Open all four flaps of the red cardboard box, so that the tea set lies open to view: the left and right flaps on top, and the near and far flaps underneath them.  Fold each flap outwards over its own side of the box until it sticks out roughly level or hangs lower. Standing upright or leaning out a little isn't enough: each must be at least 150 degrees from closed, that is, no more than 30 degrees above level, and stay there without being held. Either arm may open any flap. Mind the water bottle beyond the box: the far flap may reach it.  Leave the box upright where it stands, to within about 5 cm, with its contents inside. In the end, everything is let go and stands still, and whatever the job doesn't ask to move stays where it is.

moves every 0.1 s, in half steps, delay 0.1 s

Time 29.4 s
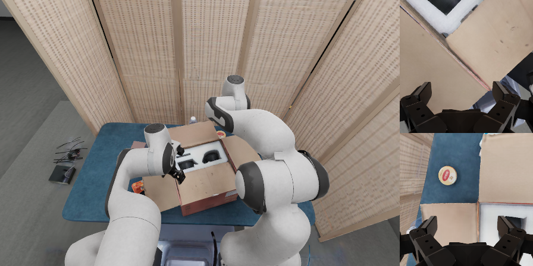C552 R535697423497599516529516406085e549609297 L469709345510599489588486454085e452618236

R622464387482494501500 L594526536486558483500
R622466389484494502500 L589530536486558483500
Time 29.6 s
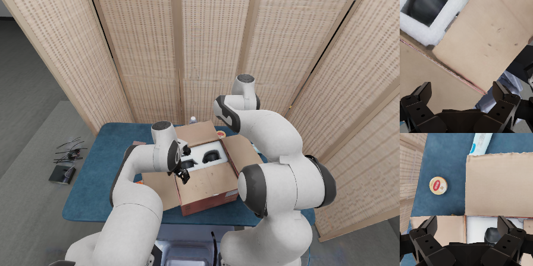C552 R547696419500599512529511405085e550608294 L475710347511598485580482443085e450615242

R619468390484494502500 L585536534485558485500
R618468392484496502500 L581540535486558487500
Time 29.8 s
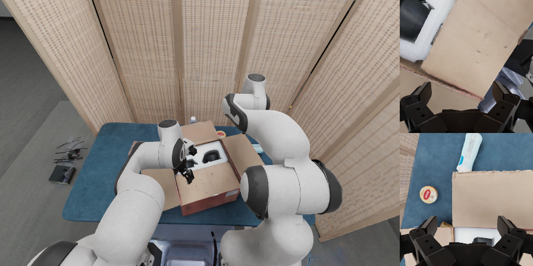C552 R558694414501600508529507405085e551607292 L481712348513598482571478433085e448611248

R595470401486494503500 L576546537488560488500
R572472413489494504500 L573552538488560486500
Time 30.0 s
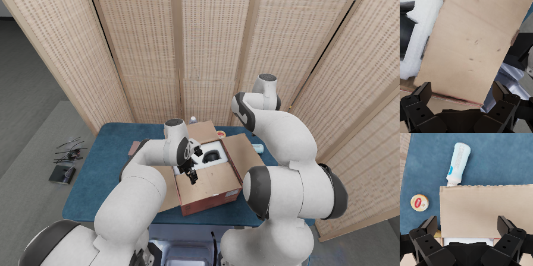C552 R569693409501600504529503404085e552606290 L487714349512597478561475425085e447609256

R534476432492492503500 L561552535488554486500
R502478444497492503500 L553552534488548488500
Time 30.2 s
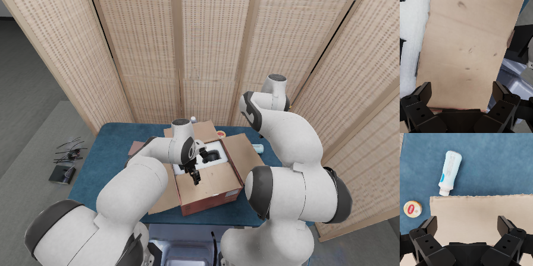C552 R577693406501600501528501404085e553606290 L492718351511596476550473418085e444607264

R483480454497492503500 L539544530489540489500
R478478456498492504500 L531538529491532492500
